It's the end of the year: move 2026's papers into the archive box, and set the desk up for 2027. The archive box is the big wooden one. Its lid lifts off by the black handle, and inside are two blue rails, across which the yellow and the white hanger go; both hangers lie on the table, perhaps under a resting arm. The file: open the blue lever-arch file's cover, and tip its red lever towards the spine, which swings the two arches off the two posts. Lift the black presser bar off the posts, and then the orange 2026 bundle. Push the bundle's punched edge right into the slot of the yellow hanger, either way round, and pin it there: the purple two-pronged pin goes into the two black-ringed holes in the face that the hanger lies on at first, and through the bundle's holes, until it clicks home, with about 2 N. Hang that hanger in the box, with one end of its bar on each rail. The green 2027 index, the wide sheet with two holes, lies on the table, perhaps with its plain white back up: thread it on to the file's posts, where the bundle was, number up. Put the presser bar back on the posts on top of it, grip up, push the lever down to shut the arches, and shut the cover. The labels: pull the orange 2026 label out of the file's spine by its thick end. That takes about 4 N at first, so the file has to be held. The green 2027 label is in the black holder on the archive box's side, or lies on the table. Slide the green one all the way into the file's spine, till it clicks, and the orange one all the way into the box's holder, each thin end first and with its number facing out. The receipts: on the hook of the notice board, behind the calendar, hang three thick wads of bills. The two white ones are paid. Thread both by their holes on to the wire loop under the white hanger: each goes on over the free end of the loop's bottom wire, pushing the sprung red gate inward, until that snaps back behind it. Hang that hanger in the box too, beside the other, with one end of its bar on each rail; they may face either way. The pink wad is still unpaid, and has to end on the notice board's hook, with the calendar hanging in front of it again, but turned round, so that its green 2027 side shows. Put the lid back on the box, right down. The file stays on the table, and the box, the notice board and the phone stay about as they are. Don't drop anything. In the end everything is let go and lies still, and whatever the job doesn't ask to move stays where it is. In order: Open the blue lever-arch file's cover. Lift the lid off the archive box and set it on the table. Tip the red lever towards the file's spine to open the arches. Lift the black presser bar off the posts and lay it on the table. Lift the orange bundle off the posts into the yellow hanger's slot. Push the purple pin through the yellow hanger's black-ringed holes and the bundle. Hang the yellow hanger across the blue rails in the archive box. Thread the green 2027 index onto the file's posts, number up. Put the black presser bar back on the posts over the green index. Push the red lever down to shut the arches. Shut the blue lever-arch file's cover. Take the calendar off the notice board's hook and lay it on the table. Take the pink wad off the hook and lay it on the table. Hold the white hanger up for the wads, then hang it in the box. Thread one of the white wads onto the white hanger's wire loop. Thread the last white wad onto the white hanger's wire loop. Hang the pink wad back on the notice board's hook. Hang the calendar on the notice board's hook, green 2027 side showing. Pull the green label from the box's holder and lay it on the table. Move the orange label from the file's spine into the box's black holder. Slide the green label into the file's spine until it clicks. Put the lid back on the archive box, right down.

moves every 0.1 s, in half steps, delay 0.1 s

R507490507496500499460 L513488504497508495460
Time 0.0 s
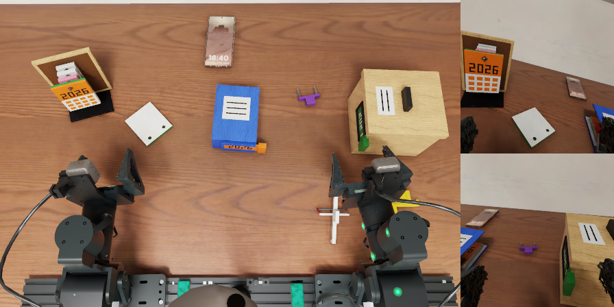C570 R560674314492514599599490510093 L440672314502509600597474500093

R512480514490500498460 L527478510493516491460
R522476524478500500461 L539480525484522485464
R525462533471500501480 L542472537481526483482
R530460541467498503490 L549480547477530480491
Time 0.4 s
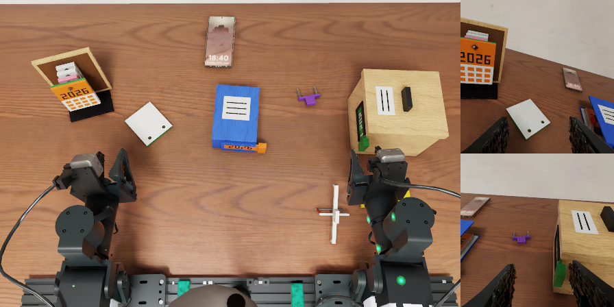C570 R565676316496527596599492506039 L443675317508518598595470498041

R529464543463498502500 L554492552475534478500
R531464546465498502500 L554498554475536478500
R531460548467498503500 L556498556476536476500
R541462549465502500500 L555498558476538476500
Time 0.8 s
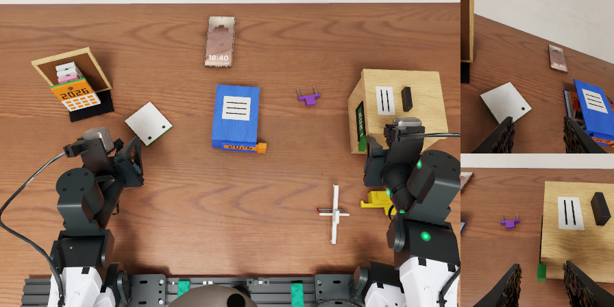C570 R572676322499553585600497504034 L450679324525534591591460490036

R547464548466504496500 L555498560476538476500
R550466551466504496500 L555502562475538478500
R552464551466506494500 L555506560477540480500
R554466552464506496500 L559504558479540478500
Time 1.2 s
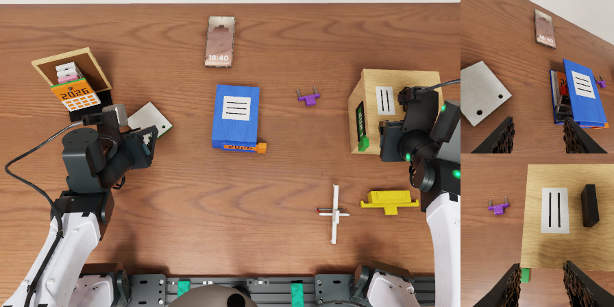C570 R579675328498575566600501502034 L458686333544549576584447486036

R556468552464506496500 L566508555477542478500
R558470554464508496500 L566512557477542478500
R556474554464508496500 L565512561477542478500
R556476552464508494500 L565514563480542476500
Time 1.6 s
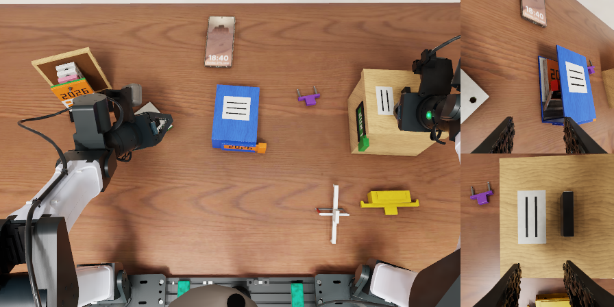C570 R586673335498590543600503497034 L465693341560556557575435485036

R558476552464508494500 L567514564480542476500
R546484540481506493500 L565518563482542475500
R532494530495502493500 L565520563484540475500
R517496509 L553508549493532479500
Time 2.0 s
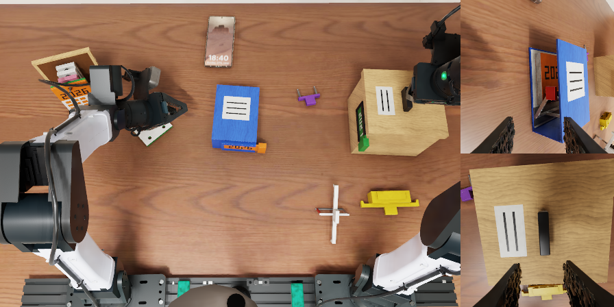C570 R593672341499597524600503493034 L473700351574558534565425488036

R507498507 L549512545497528481500
R501502506501498496500 L543514544497524483500
R499506506498498498500 L541522545497522483500
R497508504 L537520536498520486500
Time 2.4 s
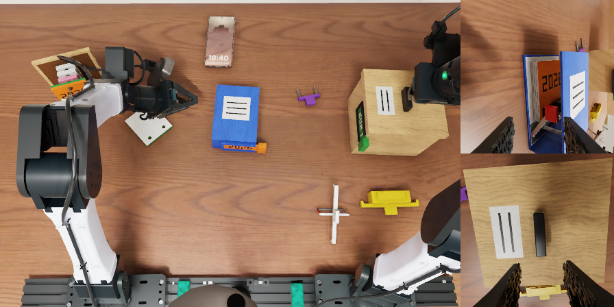C570 R593672341500597524600502493034 L479706357581555520558419488036

R499510504 L532510530500516488500
R497518508498496498500 L527498523504512488500
R494524509 L521490518508510491500
R493524507 L518488513506508491500
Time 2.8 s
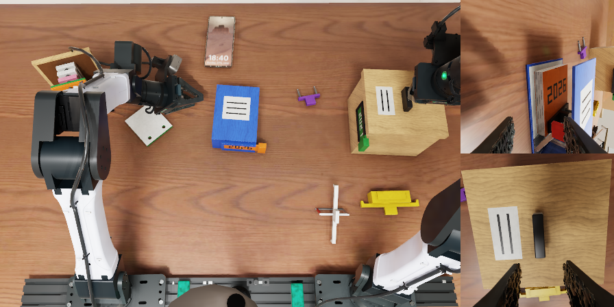C570 R594673341500597524600501493034 L481709361584553514555417488036

R494522509 L515490509505506495500
R496520513500496498500 L515492505503504496500
R496516513 L518494501502502498500
R493514507 L522492500
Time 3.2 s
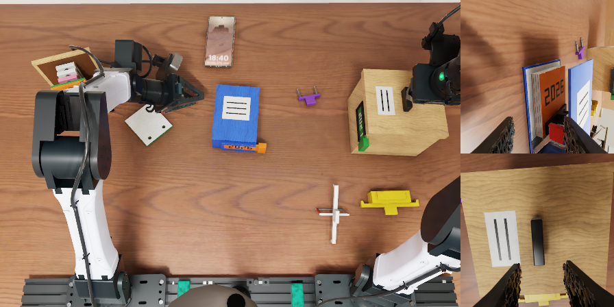C570 R594675342501597525600501493034 L482709361584552514554417487036

R493512505 L522492500504502499500
R493510505 L520492501
R493510507 L514490502
R493510505 L510488502
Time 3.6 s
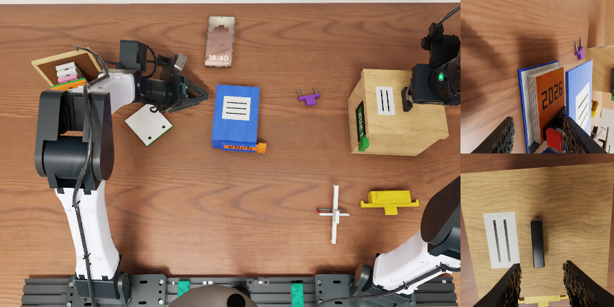C570 R594675343501597525600501493034 L484709361584552514554417487036

R493510503 L508488503
R498506502 L508488503
L508488503
L508488503
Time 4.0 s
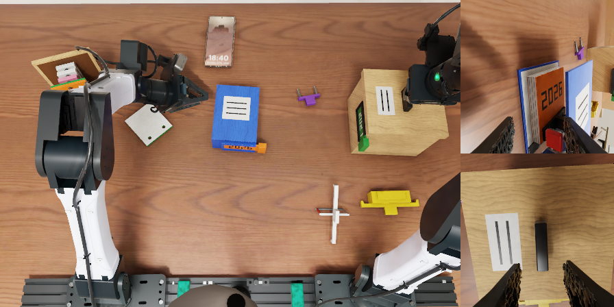C570 R593677343501597524600500494034 L484709361584552514554417487036

L506488503
L504490503
L501490504
L502490502
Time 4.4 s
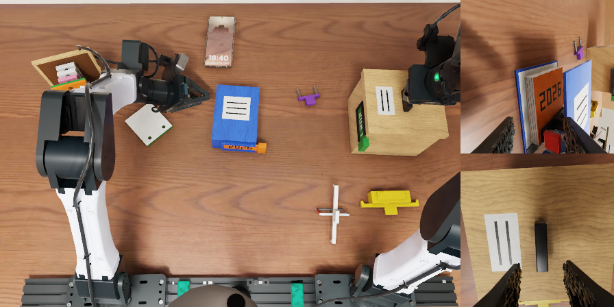C570 R593677343501597524600500494034 L485709361584552514554417486036

L502492502
L502494502
hold
hold
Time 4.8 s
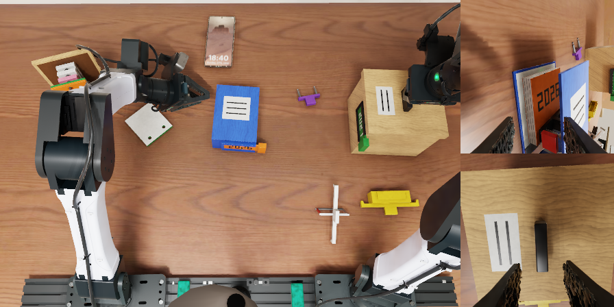C570 R593677343501597524600500495034 L485708361584552515554417486036

hold
R501512506502502498500 L517502493
R500526512 L533504485500502502500
R499538506 L544506481
R498540498 L545510485493500503500
R501534496 L539510494495498503500
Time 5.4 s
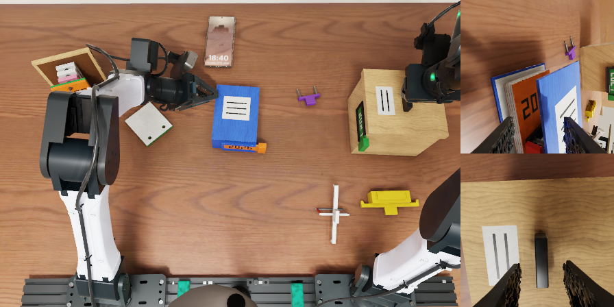C570 R593679346502596527600499495034 L492706361585550514552417481036

R501528496 L537510494493496503500
R501520496 L521514493493496503500
R499516494 L505516495493496503500
R499512494 L494502485507504505500
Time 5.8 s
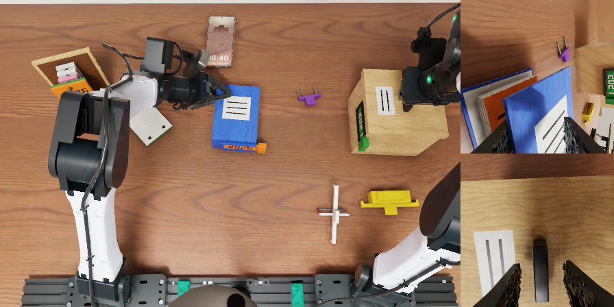C570 R594683346502596526600499495034 L498705361586550514552417481036

R499510492 L490486474523514508500
R499510492 L492472472537520508500
R499510494 L496462477546524506500
R499506496 L495466479548526506500
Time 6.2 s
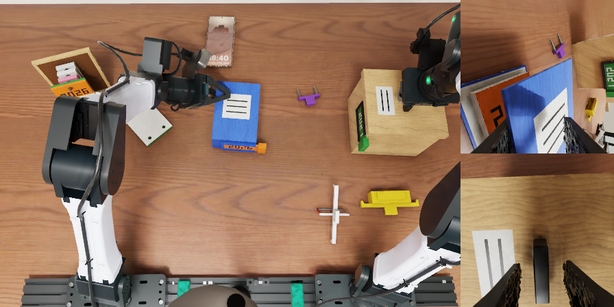C570 R594683346502597525600499495034 L498701359585550515552420469036

R499504496 L497468479550526506500
L496468475552528507500
L496468473552528507500
L497470469552528507500
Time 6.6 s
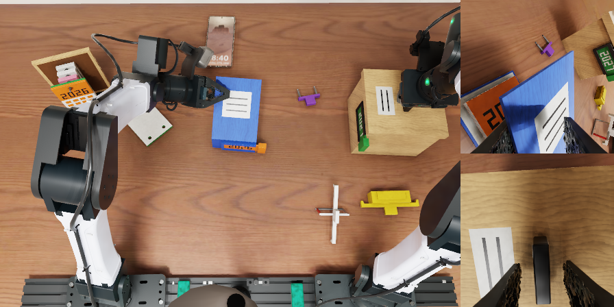C570 R594684345502597524600500494034 L497694356586548517549432445036

L498472463551526508500
L496476461551526508500
L496480461551524510500
L496486461551524512500
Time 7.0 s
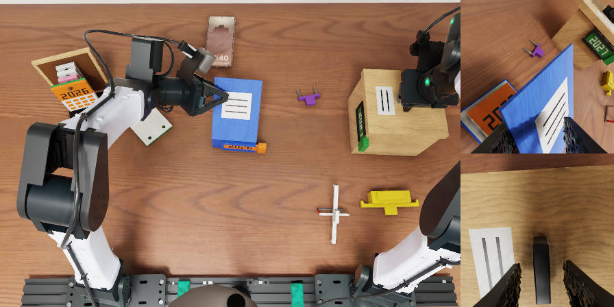C570 R594684345502597524600500494034 L497687352587546519543451424036

L495490457548524514500
L495492455548522514500
L494494452551522512500
L494500448551522512500
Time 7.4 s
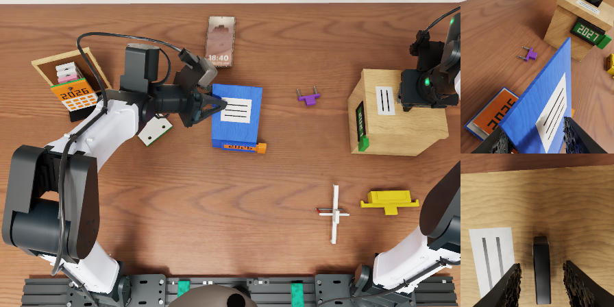C570 R593684345502597524600500494034 L496682345587545522536474410036

L493506446548522514500
L493510444546522516500
L493514444546520516500
L491520444548520516500
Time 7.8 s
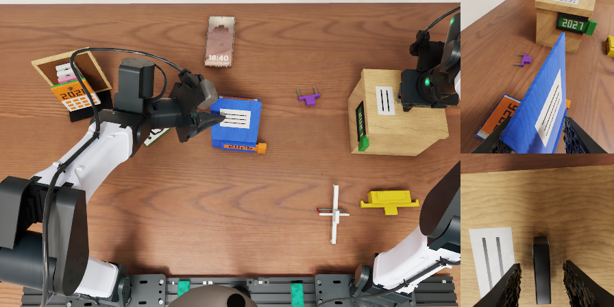C570 R593684345502597524600500494034 L495679337587543524527500404036

L491526444546518516500
L489532443546518516500
L489538443544518517500
L489544443544516517500
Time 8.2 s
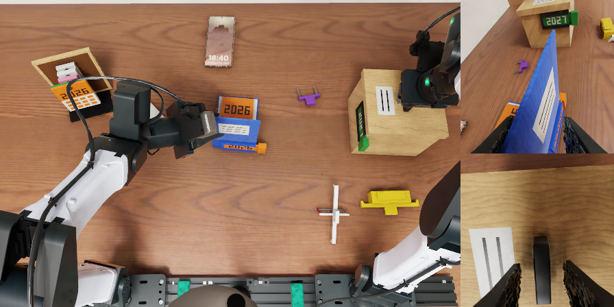C570 R593684345502597524600500494034 L495679328588540527517527405036

L489548443546516518500
L489554445543514519500
L488558447543514521500
L488564451543512521500
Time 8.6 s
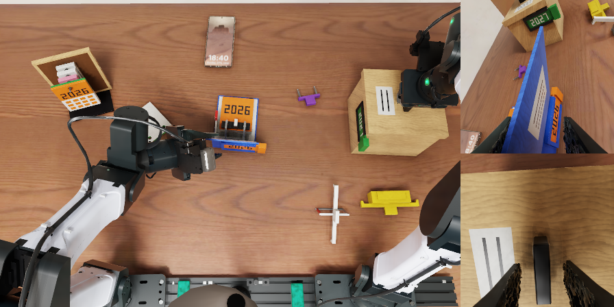C570 R593684345502597524600500494034 L494682319588537529506552415036

L487568453543512521500
L487580457539510523500
L486582461533510522500
L486574471521506520500
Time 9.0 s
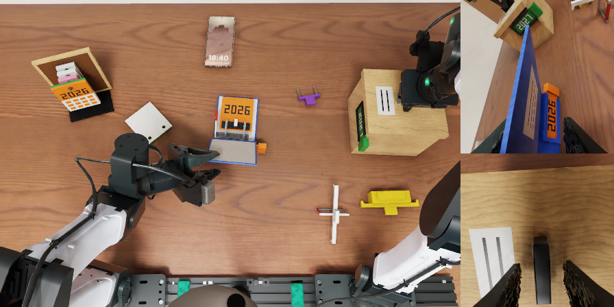C570 R593684345502597524600500494034 L493688312588535532497573432036

L488574476517504519500
L489568478519504517500
L487570478515502519500
L487560480507500517500
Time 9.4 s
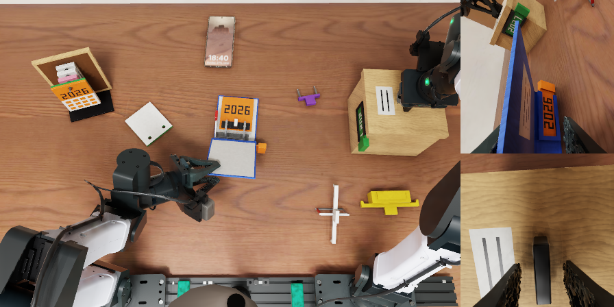C570 R593684345502597524600500494034 L493694309588533534490583445036

L486552486506500515500
L488548488506500513500
L488552486504500513500
L488552486502498512500
